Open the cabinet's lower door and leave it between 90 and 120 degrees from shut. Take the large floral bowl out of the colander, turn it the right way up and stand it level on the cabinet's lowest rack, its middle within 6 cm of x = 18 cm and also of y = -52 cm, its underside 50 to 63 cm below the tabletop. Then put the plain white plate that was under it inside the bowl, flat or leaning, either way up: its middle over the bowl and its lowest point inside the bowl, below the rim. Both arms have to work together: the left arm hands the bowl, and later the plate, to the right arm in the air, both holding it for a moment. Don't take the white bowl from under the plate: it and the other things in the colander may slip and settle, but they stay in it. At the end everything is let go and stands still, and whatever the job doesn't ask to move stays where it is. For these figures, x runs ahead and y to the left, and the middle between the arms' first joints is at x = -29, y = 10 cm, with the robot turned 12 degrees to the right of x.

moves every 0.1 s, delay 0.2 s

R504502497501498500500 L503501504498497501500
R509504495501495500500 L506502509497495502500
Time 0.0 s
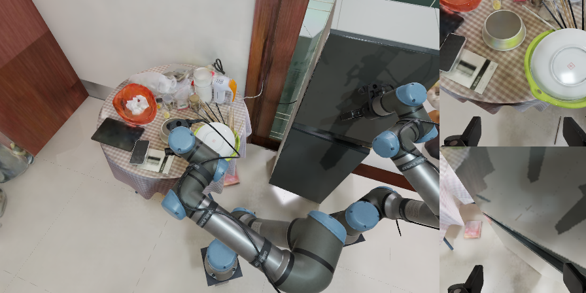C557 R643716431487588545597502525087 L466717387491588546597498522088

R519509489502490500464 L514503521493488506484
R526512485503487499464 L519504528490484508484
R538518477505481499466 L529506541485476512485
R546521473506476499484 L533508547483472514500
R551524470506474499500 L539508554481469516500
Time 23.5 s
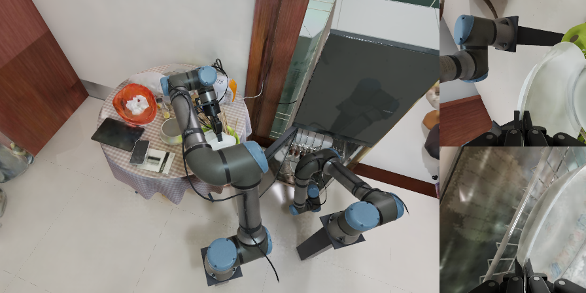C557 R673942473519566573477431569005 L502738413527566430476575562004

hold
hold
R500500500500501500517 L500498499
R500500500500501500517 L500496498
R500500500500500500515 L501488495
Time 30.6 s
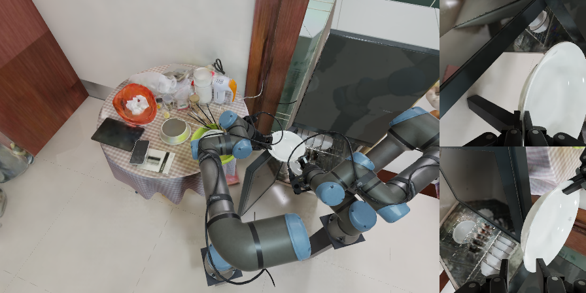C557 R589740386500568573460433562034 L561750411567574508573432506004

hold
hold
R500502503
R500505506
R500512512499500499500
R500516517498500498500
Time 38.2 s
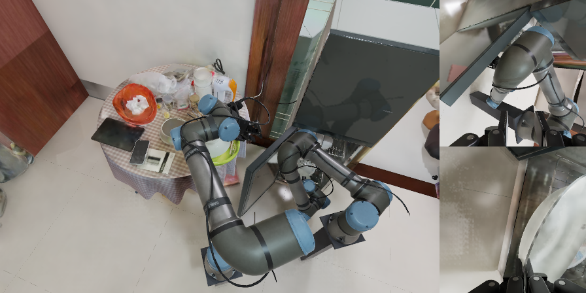C557 R649914438517587546509452588004 L543725408568573508573432506032

R522527522518498503495
R522526524519497501495
R521521529520496498495
R521519531521496495495
R519514535520497492495
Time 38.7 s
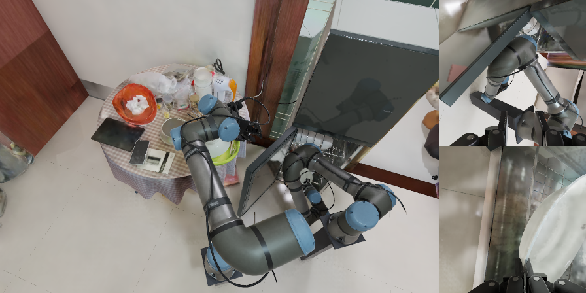C557 R659926449511572569508430571004 L543725408568573508573432506032

R517512536518499490495
R514511537511500489495
R512511536507501489495
R511512532499500490495
R509512527495500492495
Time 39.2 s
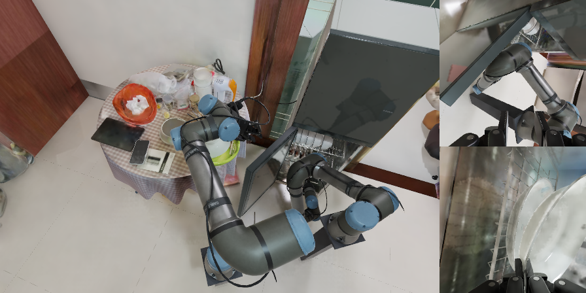C557 R666932465518551584495415553004 L543725408568573508573432506032

R508511520488499494495
R505508518485499495495
R505504512484499496495
R503501508486499497495
R502498505491499499495
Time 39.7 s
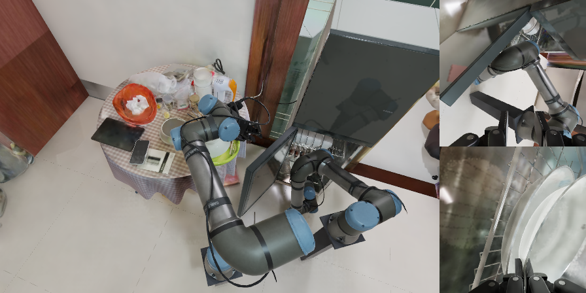C557 R669937474523561576486425564004 L543725408568573508573432506032

R500498503494499500495
R500499502
R499499502
R500499502
R499499502
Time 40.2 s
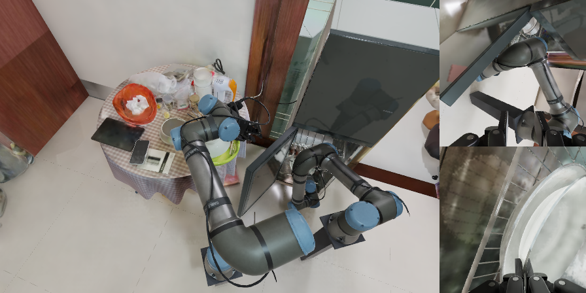C557 R670937475523569568484433573004 L543725408568573508573432506032

R499499502
R499499502
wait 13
R500500499500500500514
R500499499500500500513
R499497497500500500513
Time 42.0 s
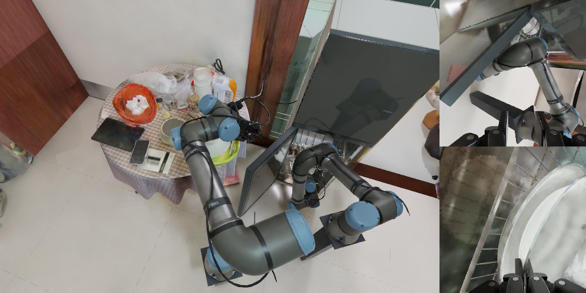C557 R670937476523569569484433573005 L543725408568573508573432506033

R499496496
R497493491
R496490488
R494489483
R493490481
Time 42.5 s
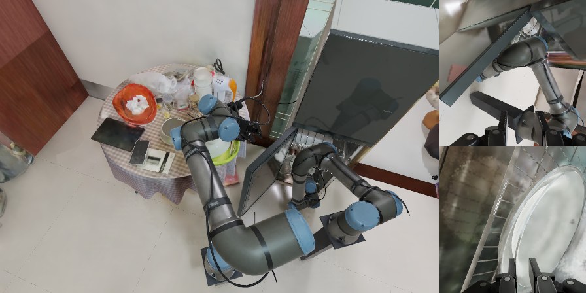C557 R669935474523569569484433573018 L543725408568573508573432506033

R491491475
R490491471
R489490468499500500540
R490490467499500500540
R490487468499500500540
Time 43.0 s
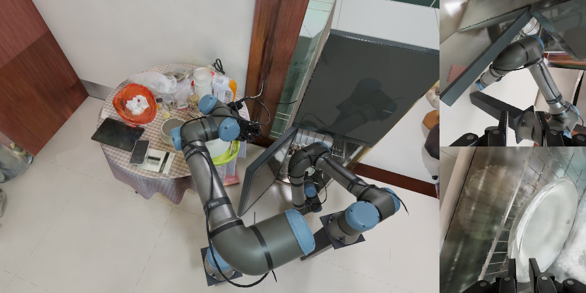C557 R665929462523569569484433572020 L543725408568573508573432506033

R491486471500500500526
R494489478500500499513
R496493485
R499498493
R501500496
